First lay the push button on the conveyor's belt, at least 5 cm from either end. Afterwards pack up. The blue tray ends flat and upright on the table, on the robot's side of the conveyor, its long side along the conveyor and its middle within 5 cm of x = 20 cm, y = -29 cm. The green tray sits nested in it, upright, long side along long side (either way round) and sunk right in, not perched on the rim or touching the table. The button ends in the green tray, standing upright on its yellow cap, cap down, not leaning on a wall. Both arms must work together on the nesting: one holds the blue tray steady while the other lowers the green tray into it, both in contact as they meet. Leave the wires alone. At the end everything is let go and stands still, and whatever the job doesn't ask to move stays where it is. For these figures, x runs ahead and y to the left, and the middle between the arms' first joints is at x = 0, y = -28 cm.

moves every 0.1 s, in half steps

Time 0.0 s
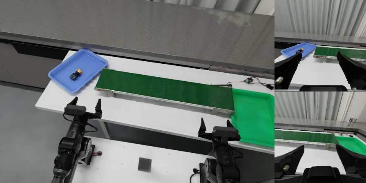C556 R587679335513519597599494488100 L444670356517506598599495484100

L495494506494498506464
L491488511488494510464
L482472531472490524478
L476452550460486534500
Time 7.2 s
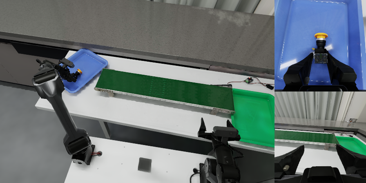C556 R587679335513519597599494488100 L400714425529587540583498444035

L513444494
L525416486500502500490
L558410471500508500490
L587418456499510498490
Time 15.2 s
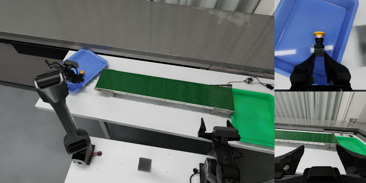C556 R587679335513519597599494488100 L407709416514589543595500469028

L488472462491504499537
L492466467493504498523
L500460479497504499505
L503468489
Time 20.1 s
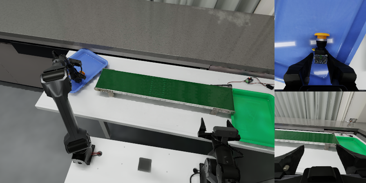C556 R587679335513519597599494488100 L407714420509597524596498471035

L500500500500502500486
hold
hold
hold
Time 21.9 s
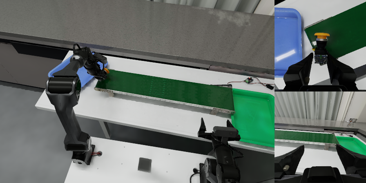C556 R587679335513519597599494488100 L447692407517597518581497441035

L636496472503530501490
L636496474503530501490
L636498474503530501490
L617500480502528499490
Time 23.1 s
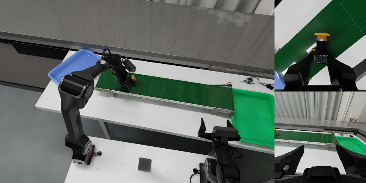C556 R587679335513519597599494488100 L484696400521597514559498419035

L499508504
L499508504
L501508504
L501506502
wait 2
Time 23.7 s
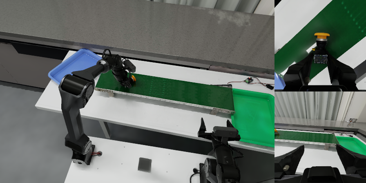C556 R587679335513519597599494488100 L484697400521597514559498420035

hold
hold
L500500500500500500524
L500500500500500500524
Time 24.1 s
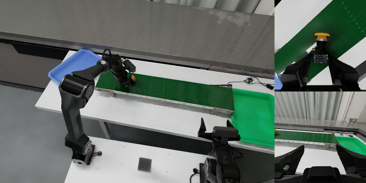C556 R587679335513519597599494488100 L484697400521597514560498420048

L500500500500500500517
hold
hold
hold
hold
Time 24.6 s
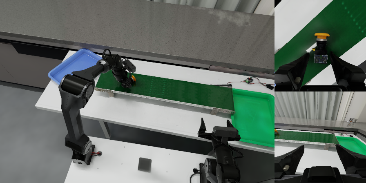C556 R587679335513519597599494488100 L484697400521597514560498420057

R509504501495506504460
R519508500491512505460
R541520498479526513460 L495482497
R560526496471538520468 L491462492
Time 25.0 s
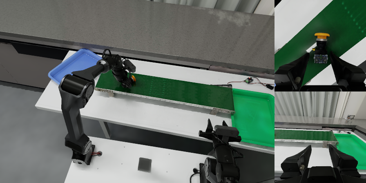C556 R591683334520527594598496480048 L484697400521597514560498420057

R573528492465548530481 L463450497497490497493
R576526489467552534493 L436442503497478490493
R575524485470554539500 L399460513495458483500
R572524483473554542500 L378482518494444475500
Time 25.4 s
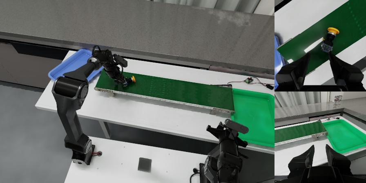C556 R603688331538549578588507452035 L472691402524596516572493431051

R571526480479554546500 L366500513493438471500
R570526476483554547500 L363506510497434470500
R569524472488552550500 L364502507501432470500
R568524470493550550500 L365500503504430472500
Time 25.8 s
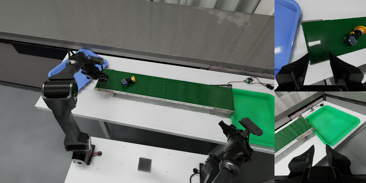C556 R615694326546568558563522425035 L447693402531592524591478465051

R565520473501548550500 L365500503504430472483
R563520474507548550500 L365502505504430472483
R562520470514548550500 L366504515499428471492
R561518468519548548500 L367510523497426470500
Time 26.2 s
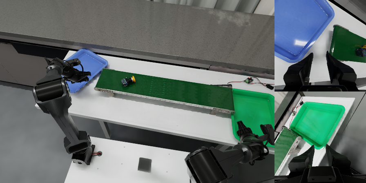C556 R627698319544578545529536411035 L423694403530588537594466504035

R561514466525546547500 L363518524491426465500
R560512464530544543500 L357518524492424463500
R549508470532538536500 L356516514494426462500
R539502477534530527500 L359516505496428461500
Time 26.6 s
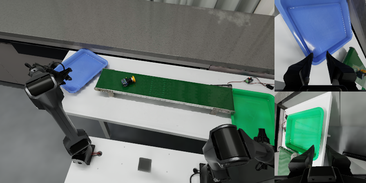C556 R639702309541582540493547412035 L397699405525585546577454545035

R523496493529518520500 L384512497497440465500
R510492505525508513500 L403508493498450467500
R498486520519500509500 L439502494500466475500
R489484526517494507500 L465494496502478480500
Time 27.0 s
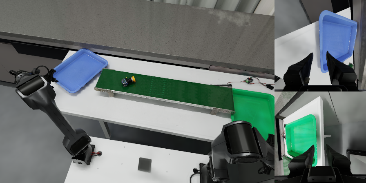C556 R643704305542582540481551416035 L379704402521584551554447565035

R486482530516492505500 L489488499504490486500
R484484528516490505500 L503484503505498490500
R482484529516490505500 L510482505506502492500
R482484531516490505500 L513482507504502492500
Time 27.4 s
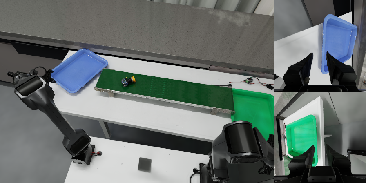C556 R643704306541581542480552417035 L378704402520583552551446567035

R484484530514490504500 L513482507504504492500
R486488523509492503500 L513482507504504492500
R488492516507494502500 L512486505504502492500
R491494511504496501500 L507492502
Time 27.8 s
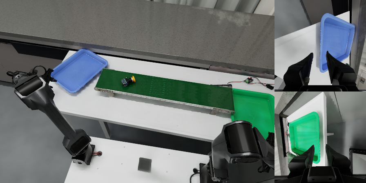C556 R642702308538580546482556419035 L379702403523582553550443566035

R494496508 L503496501
R497498503
hold
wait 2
R505514509 L507514508
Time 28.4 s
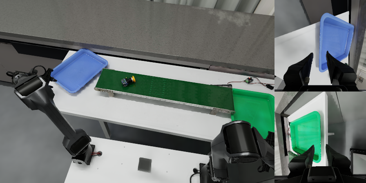C556 R642702309539579547483556419035 L379702403524581553549443566035

R512526519 L516530516
R522542529 L519546526
R524550530 L520554529
R519544521 L515546522
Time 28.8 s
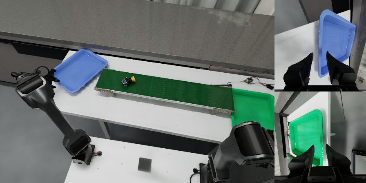C556 R645707314539579548483557420035 L381707406524581554548442565035

R514538517 L512540519499500503491
R511534513 L509534516499500503491
R509532514 L509532514499500503495
R503524510 L507524508
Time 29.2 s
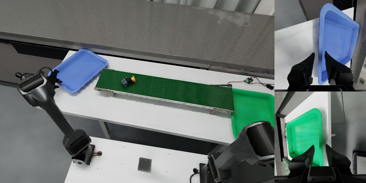C556 R648712316539579546481556420035 L382712409524581554548442566026

R501520510501496502491 L506518506
R499518511501496502491 L504514505
R499518511501496502495 L505514503
R502516512 L505514503
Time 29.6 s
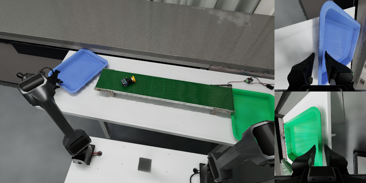C556 R649714317539580546480556420027 L383713410524581554548442566026

R499512511 L503510503
R499510511 L504510501
R500508513 L503508501
R499506511500494500500 L502506499
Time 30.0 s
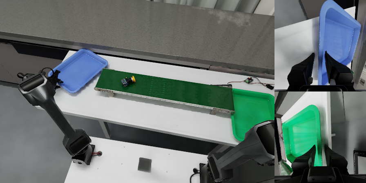C556 R649716317539580546480556420027 L383714410524581554548442566026

R499502509499494498500 L502506499
R498498507499494498500 L502506499
R498498507501494497500 L504506499
R496498508502494499500 L501504497
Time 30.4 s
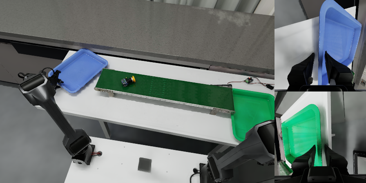C556 R649717318539580545480555419027 L383714410523581554549442566026

R496498508502494499500
R496498508
R496498508
R495498506
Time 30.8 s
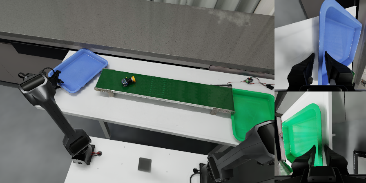C556 R649717318539580546481556419027 L383714410523581554549443566026

R497498505
hold
hold
hold
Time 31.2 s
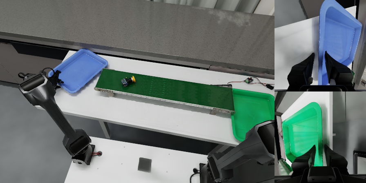C556 R649717318538580547482556419027 L383714410523581554549443566026

hold
R500500500500500500474 L502500499500502500474
R500500500500500500474 L502500499500502500474
R500500500500500500488 L502500499500502500488
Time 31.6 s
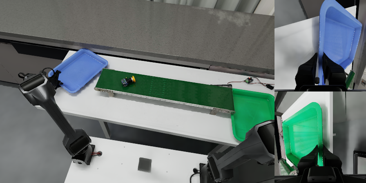C556 R649716319538580547482556419011 L383714410523581554549443566010

R499500498500500500491 L500500500500500500491
R499500498500500500491 L500500500500500500491
R500500500500500500491 L500500500500500500491
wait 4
L490496503
L480492504
L493454504505500490491
L509416501511498482491
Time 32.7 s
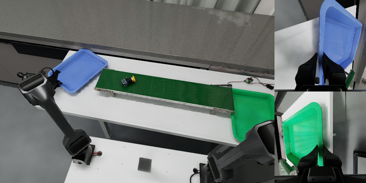C556 R649716319538580547482556419011 L383714410526581553549442565010

L546394486514502479491
L574378477517510482491
L599388462519518488491
L621394458520528490490
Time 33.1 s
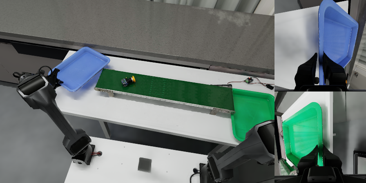C556 R649716319538580547482556419011 L389704404531579554546438564011

L633406456521534493490
L639430448517538495491
L634452441514536498491
L630458440512534498491
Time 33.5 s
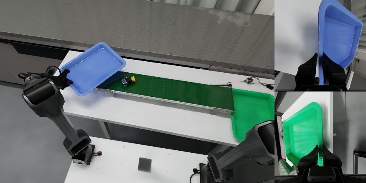C556 R649716319538580547482556419011 L411691394541574552561435545010

L629464438510532499491
L631468436510532499491
L629476430508534500491
L628482426506534498491
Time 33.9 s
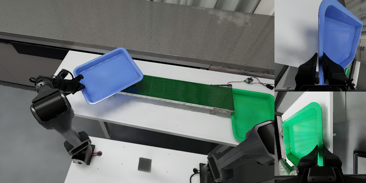C556 R649716319538580547482556419011 L431686383547574548572436529010

L625490425504536499491
L624498421501536497491
L623506419499538496491
L621510418498538494491
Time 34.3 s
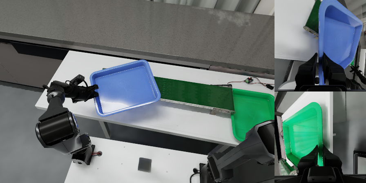C556 R649716319538580547482556419011 L450685370553575540579439509010

L620518420494540494491
L618526423489538493491
R506500498 L614540430486534494491
R511500496 L610552438482530495491
